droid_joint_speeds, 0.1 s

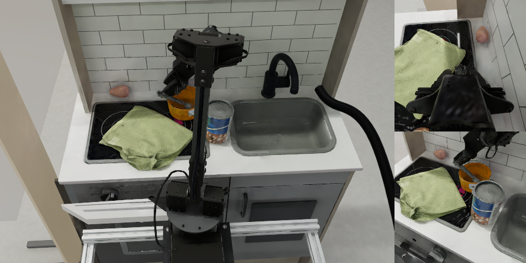R joints -12 17 18 47 70 -121, 326 37 84, 5 69 -72, 100 -9 -1, 28. Camera -383 23 697, 68 -5 -74, -7 -100 0

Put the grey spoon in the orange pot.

[0.22, -0.32, 0.15, 0.05, -0.07, 0.22, 0.50]
